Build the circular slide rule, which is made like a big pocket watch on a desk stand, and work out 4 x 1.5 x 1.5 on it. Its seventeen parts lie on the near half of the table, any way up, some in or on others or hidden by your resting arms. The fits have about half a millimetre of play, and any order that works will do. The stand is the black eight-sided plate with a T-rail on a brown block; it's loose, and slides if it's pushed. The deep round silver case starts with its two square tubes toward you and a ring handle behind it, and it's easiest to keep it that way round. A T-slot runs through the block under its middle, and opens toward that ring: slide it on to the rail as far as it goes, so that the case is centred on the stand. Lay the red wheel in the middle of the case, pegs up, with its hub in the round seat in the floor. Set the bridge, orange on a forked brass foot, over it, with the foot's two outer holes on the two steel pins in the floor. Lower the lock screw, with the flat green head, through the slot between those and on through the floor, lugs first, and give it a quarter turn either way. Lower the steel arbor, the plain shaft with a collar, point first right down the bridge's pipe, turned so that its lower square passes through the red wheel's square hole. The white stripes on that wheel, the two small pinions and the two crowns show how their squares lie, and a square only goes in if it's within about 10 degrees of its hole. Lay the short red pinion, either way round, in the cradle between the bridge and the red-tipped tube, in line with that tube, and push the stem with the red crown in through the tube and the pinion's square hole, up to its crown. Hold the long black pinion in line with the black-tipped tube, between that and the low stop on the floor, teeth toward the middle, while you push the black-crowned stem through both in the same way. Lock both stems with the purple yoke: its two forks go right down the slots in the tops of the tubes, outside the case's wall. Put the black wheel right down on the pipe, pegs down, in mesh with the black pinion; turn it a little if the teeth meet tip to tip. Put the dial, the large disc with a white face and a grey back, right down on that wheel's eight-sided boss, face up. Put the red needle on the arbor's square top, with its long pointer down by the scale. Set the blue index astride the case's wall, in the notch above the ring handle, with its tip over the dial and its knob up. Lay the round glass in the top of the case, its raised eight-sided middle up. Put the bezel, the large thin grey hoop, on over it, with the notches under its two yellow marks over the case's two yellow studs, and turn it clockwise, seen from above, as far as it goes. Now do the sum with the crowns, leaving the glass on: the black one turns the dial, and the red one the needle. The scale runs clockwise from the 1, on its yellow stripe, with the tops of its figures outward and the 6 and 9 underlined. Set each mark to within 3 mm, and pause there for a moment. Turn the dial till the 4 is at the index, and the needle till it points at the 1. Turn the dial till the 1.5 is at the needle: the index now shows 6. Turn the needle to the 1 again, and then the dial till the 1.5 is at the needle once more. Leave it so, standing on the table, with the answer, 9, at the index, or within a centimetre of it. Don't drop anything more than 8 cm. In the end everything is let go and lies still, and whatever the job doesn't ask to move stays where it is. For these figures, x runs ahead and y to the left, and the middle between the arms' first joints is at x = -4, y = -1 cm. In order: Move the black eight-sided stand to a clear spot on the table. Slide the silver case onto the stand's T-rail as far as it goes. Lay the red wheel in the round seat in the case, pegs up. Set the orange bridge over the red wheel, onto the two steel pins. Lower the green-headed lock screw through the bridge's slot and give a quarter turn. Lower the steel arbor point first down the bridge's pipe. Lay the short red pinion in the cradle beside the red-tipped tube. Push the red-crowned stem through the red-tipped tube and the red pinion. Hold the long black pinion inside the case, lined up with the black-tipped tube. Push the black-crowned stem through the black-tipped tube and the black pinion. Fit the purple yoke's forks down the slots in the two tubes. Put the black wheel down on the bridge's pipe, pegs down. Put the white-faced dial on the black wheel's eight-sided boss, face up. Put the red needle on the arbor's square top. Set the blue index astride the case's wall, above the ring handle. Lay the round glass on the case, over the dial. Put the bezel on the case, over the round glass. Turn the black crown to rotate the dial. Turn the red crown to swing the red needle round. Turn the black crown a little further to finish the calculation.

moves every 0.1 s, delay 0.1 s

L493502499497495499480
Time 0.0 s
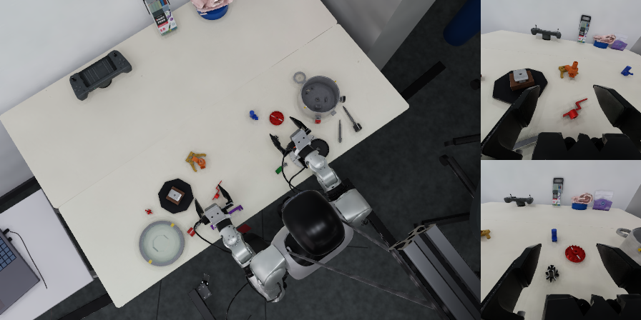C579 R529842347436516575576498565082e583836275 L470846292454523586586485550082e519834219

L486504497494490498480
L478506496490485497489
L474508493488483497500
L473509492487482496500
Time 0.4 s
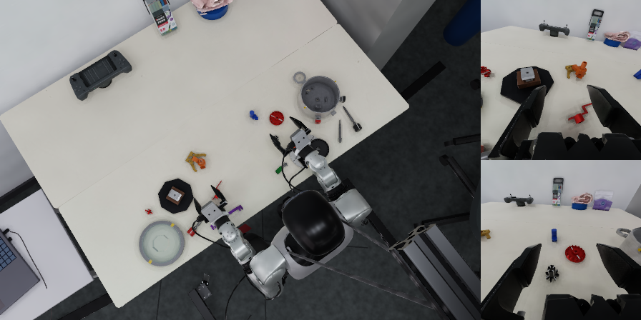C579 R529842347436516575576498565082e583836275 L465847292444531577577487562062e517835223

L474510491487482496500
L482507493490487497500
L484507493491489498500
L485508493491489498500
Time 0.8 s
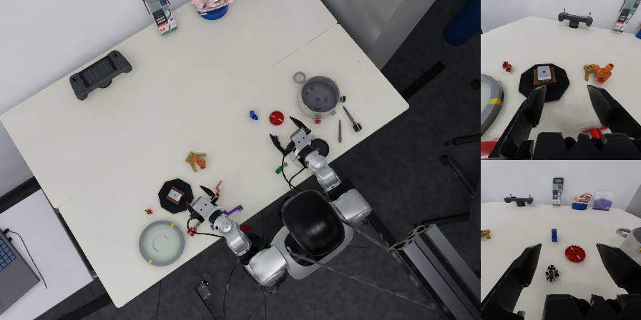C579 R529842347436516575576498565082e583836275 L458849290434541562566492575062e514837231

L484507494492489498500
L488506494493491498500
L490505495494493498500
L491504496495494499500
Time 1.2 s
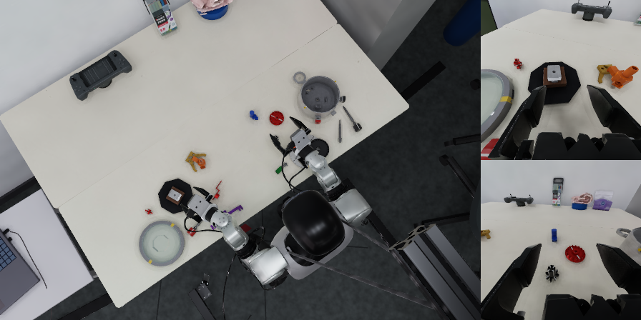C579 R529842347436516575576498565082e583836275 L453851289429547552557497582062e512837236

L491504497495494499500
L491504497495494499500
L491503498495493499500
L493502498497495499500
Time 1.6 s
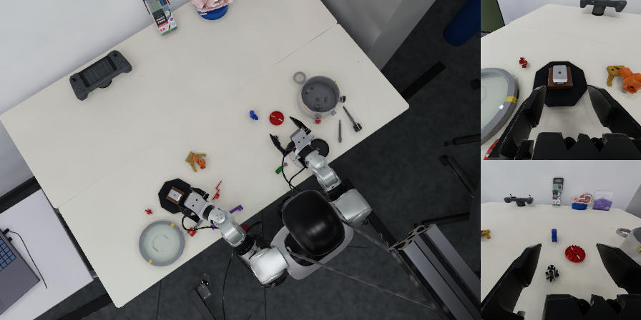C579 R529842347436516575576498565082e583836275 L451852288426550544552500586062e511837239

L497501499498497499500
L498500499
hold
hold
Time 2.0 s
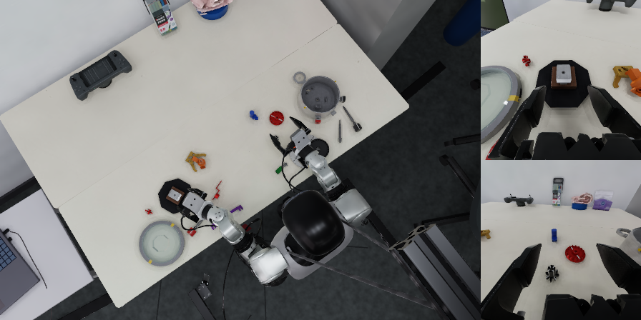C579 R529842347436516575576498565082e583836275 L450852288426552542550501587062e511837241

hold
hold
hold
hold
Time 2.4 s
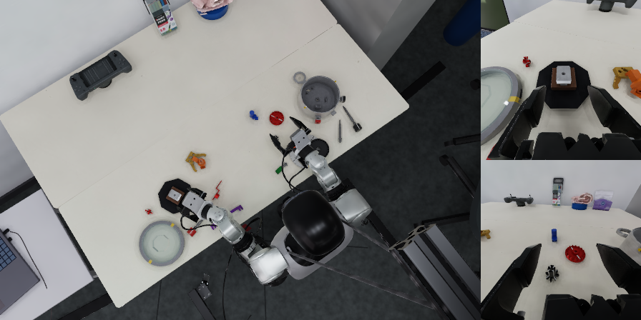C579 R529842347436516575576498565082e583836275 L450852288425552542549502587062e510837241

hold
L494504501
L489508502500500501500
L486509502
L490505502
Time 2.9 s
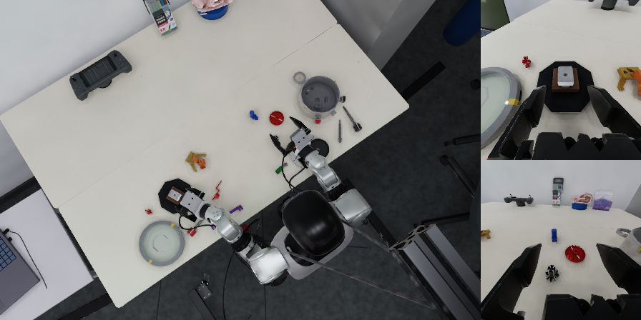C579 R529842347436516575576498565082e583836275 L447854288425552541549502587062e509837241

L492503503
L493503503
L493504503
L494503502
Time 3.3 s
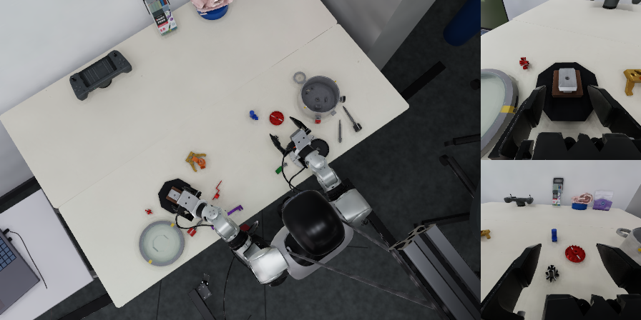C579 R529842347436516575576498565082e583836275 L445856289425552541549502587062e507837242

L493502503
L493502503
L493502503
L496501502501500501474
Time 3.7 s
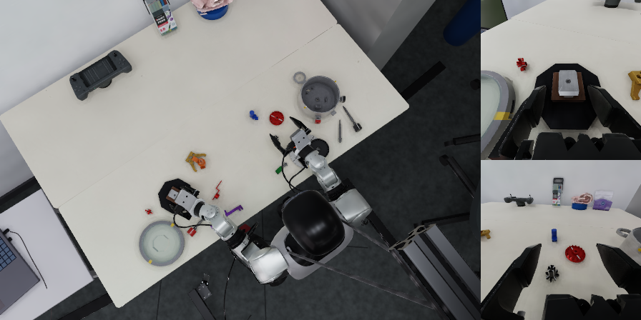C579 R529842347436516575576498565082e583836275 L443857290425552541549502587062e506837242

L497499501501500501474
L498498500501500501485
L499498500501500501490
L499498500501500501490
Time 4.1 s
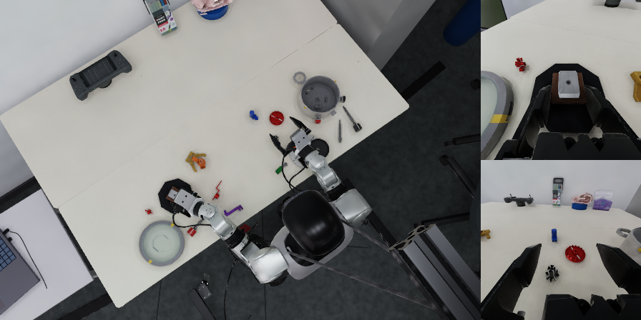C579 R529842347436516575576498565082e583836275 L442858290425552541549502587046e506836242

L499498500501500501490
L499498500
L499498500
L499498500
L499498500
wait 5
R504499502501496495460
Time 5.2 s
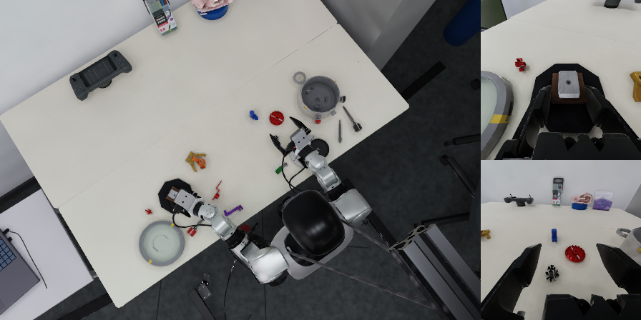C579 R529842347436516575576498565082e584836276 L442858290425551541549502587046e506836242

R509499504502492489460
R513497506503489485460
R514496507503488484478
R515496507503487483490
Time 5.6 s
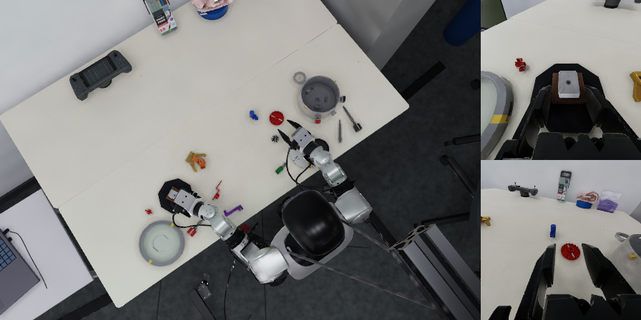C579 R532842349430524567565484574029e589834281 L442858290425551541549502587046e506836242

R516497508503487483500
R516496509503488484500
R517496510503488484500
R518497510503489483500
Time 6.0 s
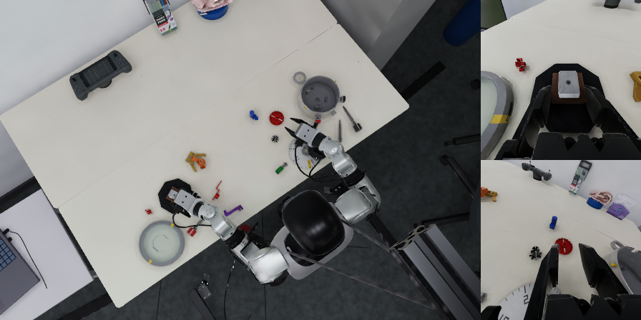C579 R537841350425537555546470584027e596828289 L442858290425551541549502587046e506836242

R519497511504489483500
R519496511504489483500
R519495512504489483500
R519494512505489483500
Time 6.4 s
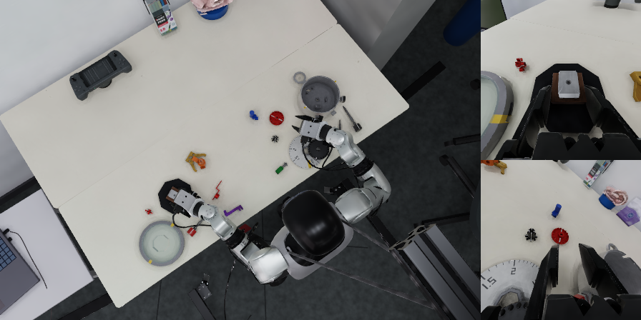C579 R542841352426552543523460589027e602821296 L442858290425551541549502587046e506836242

R519494513505489483500
R519494513505488483500
R519494512505488483500
R520494513505488483500
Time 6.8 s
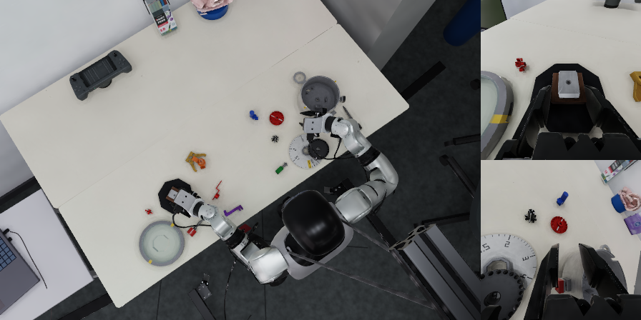C579 R547840354432565533499454589027e604814302 L442858290425551541549502587046e506836242

R519493513505489483500
R519493513505489483500
R520493513506488483500
R520494513506488483500
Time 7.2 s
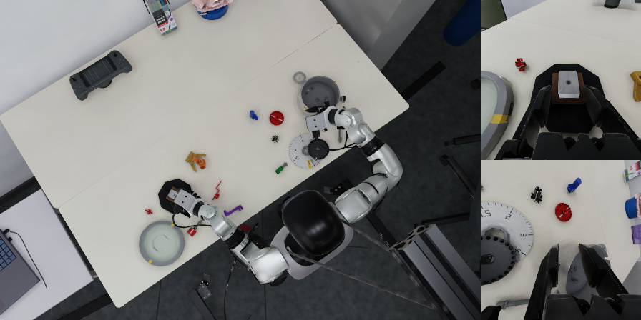C579 R552839357442577525474453584027e604807307 L442858290425551541549502587046e506836242

R520494513505488483500
R521493514505489483500
R522493513505489483500
R522493513505489483500
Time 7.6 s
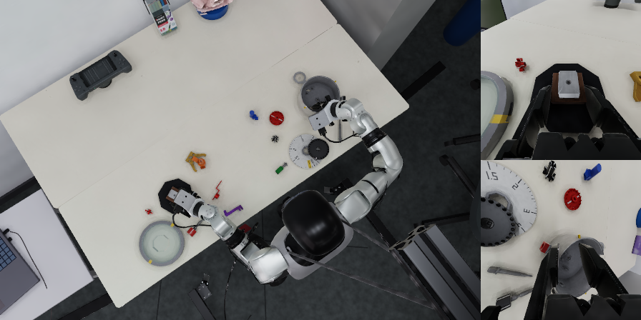C579 R558838359454587520451457575027e602802311 L442858290425551541549502587046e506836242

R521492513506488483500
R521492513506488482500
R522492513506489482500
R522493513505489482500
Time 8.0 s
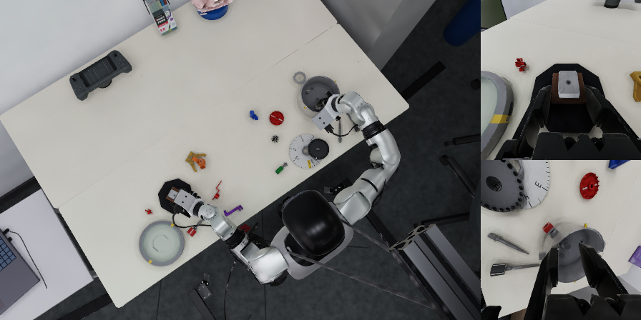C579 R563837362470594518430466562027e599799314 L442858290425551541549502587046e506836242

R523493513505489483500
R523492512505489483500e492485508
R522493511505489483500e493485507
R516495508503494488500
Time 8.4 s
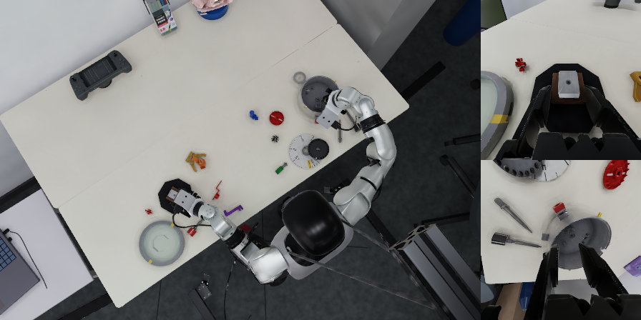C579 R568836365487597519414479548027e596796317 L442858290425551541549502587046e506836242

R514496507503495490500
R514494508503495491500
R512492509504494491500
R510493508503497494500
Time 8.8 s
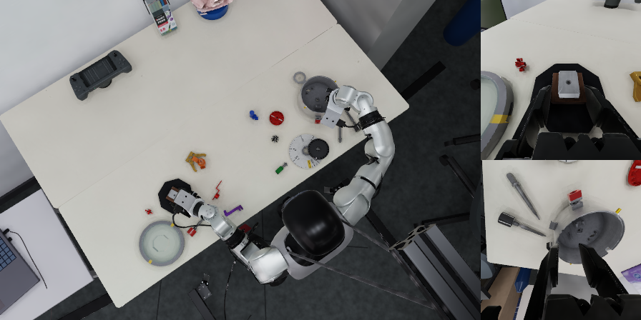C579 R572836366498598521408490539027e594793319 L442858290425551541549502587046e506836242

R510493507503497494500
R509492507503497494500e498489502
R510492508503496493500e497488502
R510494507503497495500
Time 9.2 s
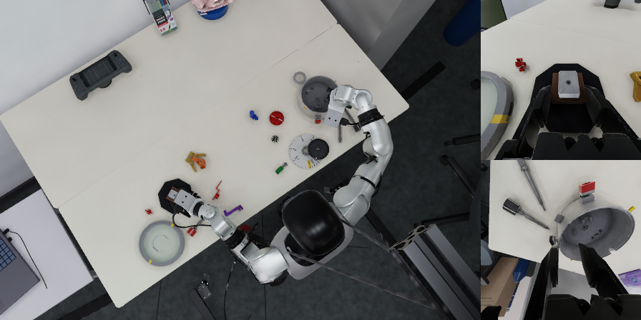C579 R574835368506597523405498531027e593792319 L442858290425551541549502587046e506836242

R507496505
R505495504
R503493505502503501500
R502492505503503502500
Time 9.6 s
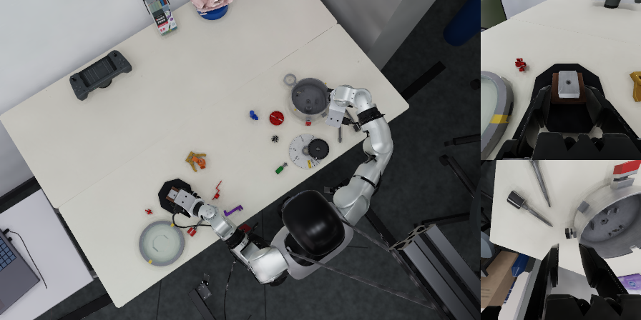C579 R575836368508597523404501529027e592791320 L442857290425551541549502587046e506836242

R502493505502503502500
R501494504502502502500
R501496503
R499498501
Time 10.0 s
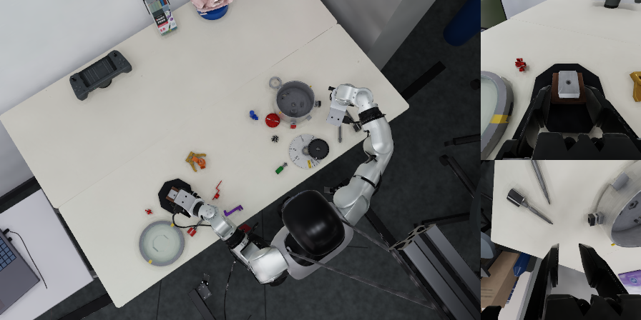C579 R576834369507597524405500531027e593790320 L442857290425551541549502587046e506836242

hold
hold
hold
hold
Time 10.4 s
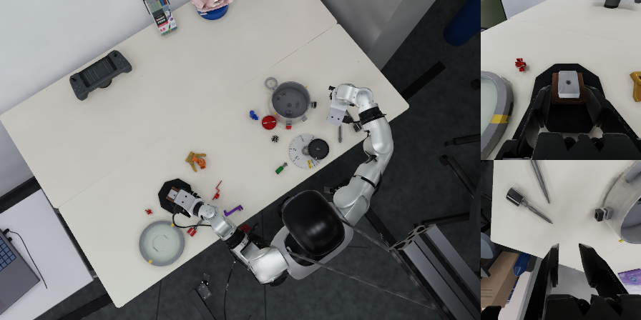C579 R576834369507597525405499531027e593790320 L442857290425551541549502587046e506836243

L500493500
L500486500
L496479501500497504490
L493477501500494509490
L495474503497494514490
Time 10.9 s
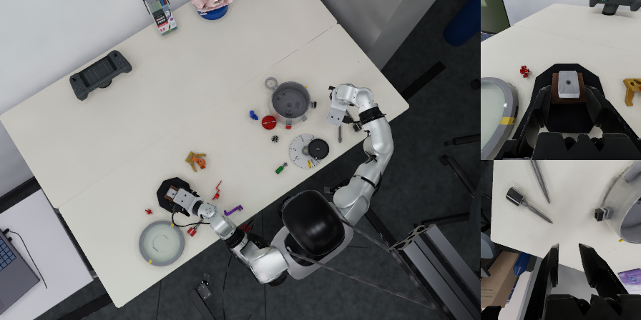C579 R576834369507597525405499531027e593790320 L441852291423549540548503588046e505836244

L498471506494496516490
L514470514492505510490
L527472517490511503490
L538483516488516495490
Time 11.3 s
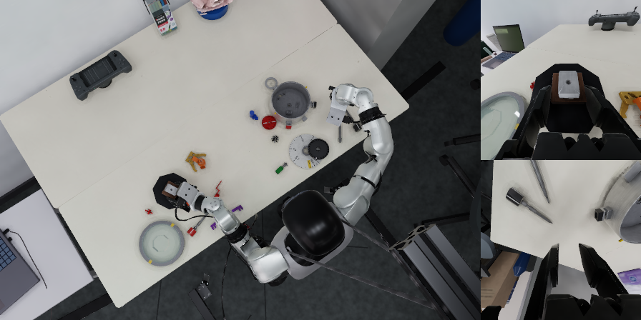C579 R576834369507597525405499531027e593790320 L444841295417540539548515586046e504835247

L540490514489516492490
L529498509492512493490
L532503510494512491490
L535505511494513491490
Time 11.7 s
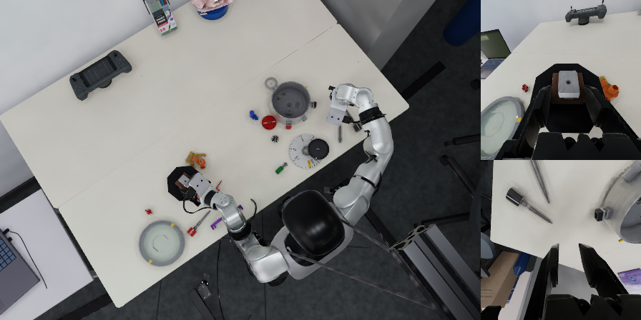C579 R576834369507597525405499531027e593790320 L455837299427549547562519576046e503834251

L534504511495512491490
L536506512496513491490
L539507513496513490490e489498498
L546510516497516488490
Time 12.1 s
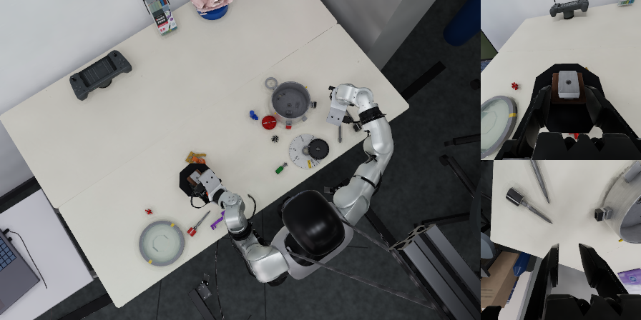C579 R576834369507597525405499531027e593790320 L465837302436555554572517567046e502834251

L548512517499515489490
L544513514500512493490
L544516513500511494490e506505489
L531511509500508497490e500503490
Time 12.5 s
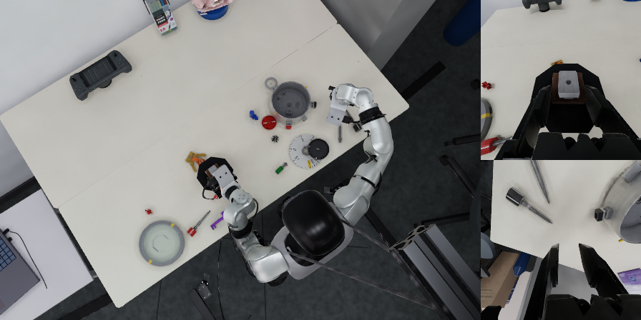C579 R576834369507597525405499531027e593790320 L480841307451560563583508556046e503834250

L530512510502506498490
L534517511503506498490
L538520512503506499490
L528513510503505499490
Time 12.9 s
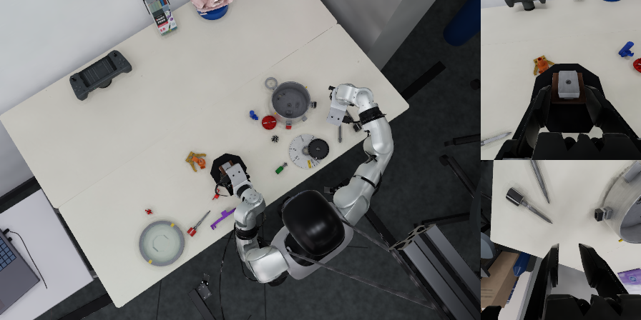C579 R576834369507597525405499531027e593790320 L491845311457558569587505550046e503835246

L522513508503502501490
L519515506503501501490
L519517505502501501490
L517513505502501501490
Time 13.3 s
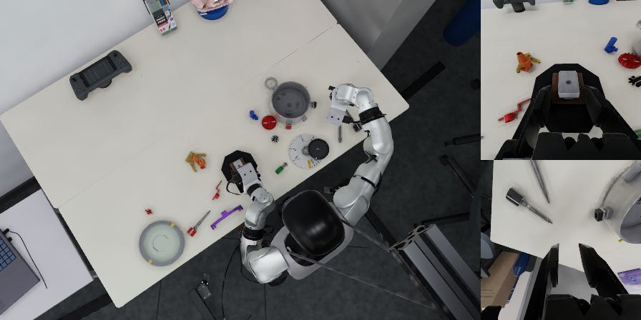C579 R576834369507597525405499531027e593790320 L496848313458554573588504548046e504836243

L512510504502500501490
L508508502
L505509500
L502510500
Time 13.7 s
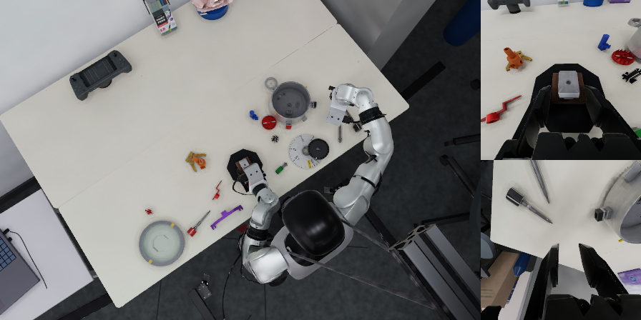C579 R576834369507597525405499531027e593790320 L500851314458552575588503547046e505836242

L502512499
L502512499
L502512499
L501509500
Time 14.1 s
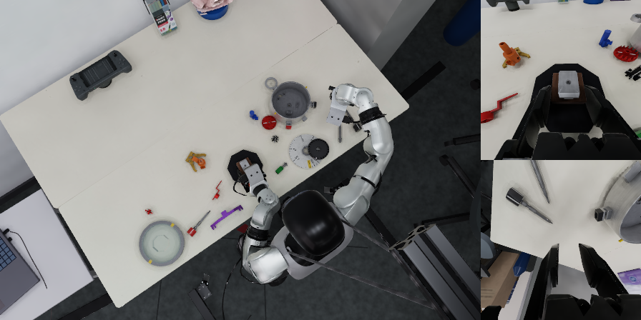C579 R576834369507597525405499531027e593790320 L501854314458552575588503547046e505836241

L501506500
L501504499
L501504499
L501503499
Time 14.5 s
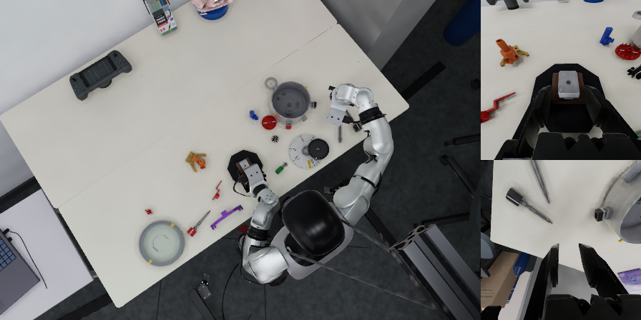C579 R576834369507597525405499531027e593790320 L500855314458552575588503547046e506836241

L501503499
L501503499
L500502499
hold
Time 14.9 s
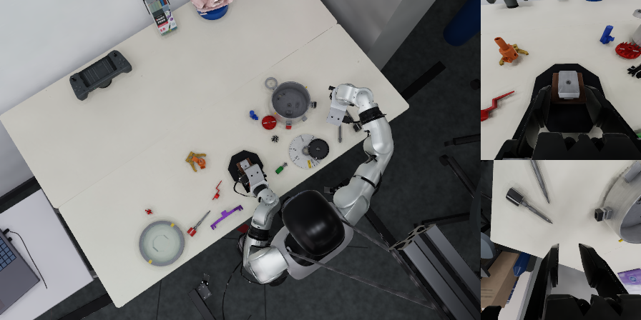C579 R576834369507597525405499531027e593790320 L501856314458552574588503547046e506837241

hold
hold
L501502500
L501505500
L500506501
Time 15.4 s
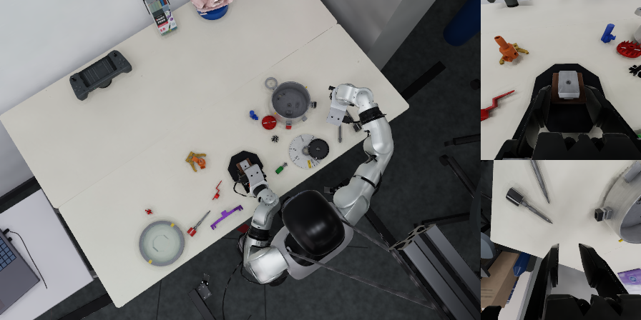C579 R576834369507597525405499531027e593790320 L500856314458553574588504548046e506837241

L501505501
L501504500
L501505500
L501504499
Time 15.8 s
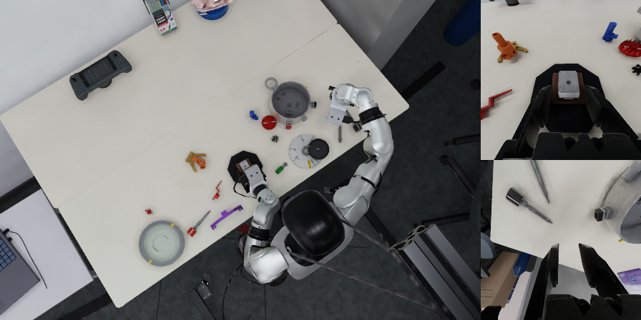C579 R576834369507597525405499531027e593790320 L500857314457552574587503548046e506837240

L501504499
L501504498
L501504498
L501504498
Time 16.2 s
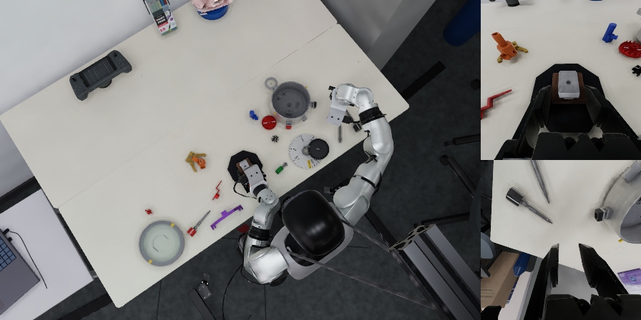C579 R576834369507597525405499531027e593790320 L500857315457551574587502548046e506837240

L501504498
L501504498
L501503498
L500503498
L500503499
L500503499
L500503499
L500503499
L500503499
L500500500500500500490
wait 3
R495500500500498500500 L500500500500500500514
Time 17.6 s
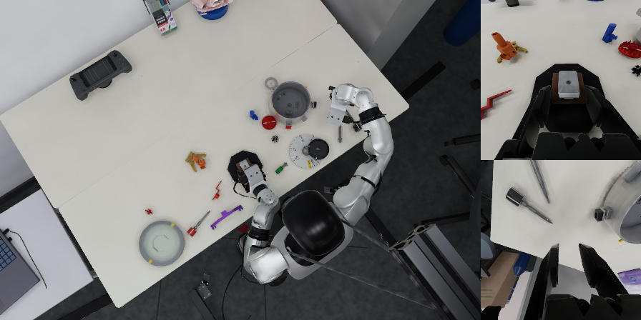C579 R576834369507597525405499531027e592790320 L500857315457551575587502548046e506837240

R489500499500496500500 L500500500500500500512
R478500499500493500500 L500500500500500500508
R471500499500491499500
R465499499500489499500 L501494500
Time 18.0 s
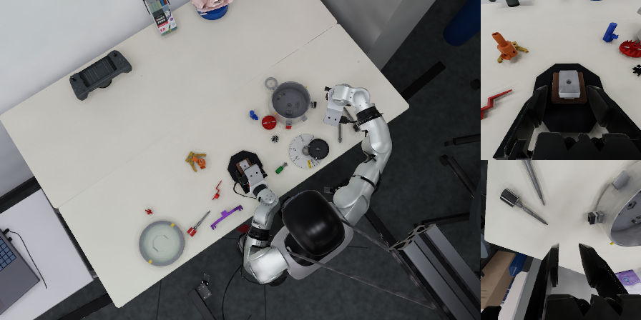C579 R569834369505597525403498524027e590791321 L500858314457551574587503548057e506837240

R462500498500487499500 L501488500
R470500498501489499500 L501487501
R473501498500490499500e486495505 L498479501503501499500
R472500499501490499500e483493505 L497475500503502499500
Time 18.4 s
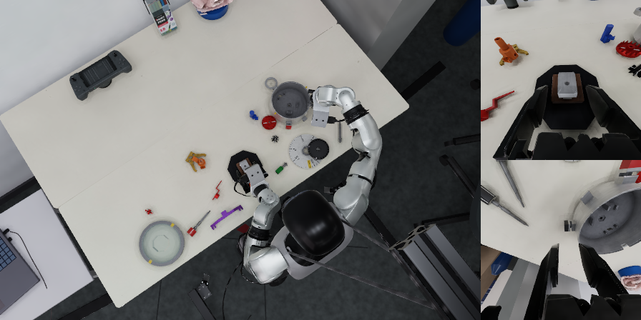C579 R558834368502597526401499512027e585792323 L501855314458552574588504547057e505836240

R477500498500493500500 L494478495505510498525
R492504498499497499500 L491484492505516498525
R498500500 L489489489506521498514
R497499500 L493488491508522497500
